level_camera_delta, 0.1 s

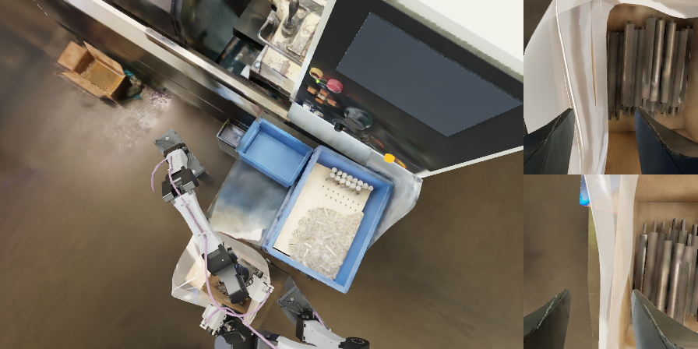R -139 1158 -324, -68 69 25, 48 16 86, 40. L -51 1173 -195, 45 82 -36, -52 -8 -85, 40. Camera 1299, 0 99 14, 100 0 0

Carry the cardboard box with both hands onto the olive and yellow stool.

done
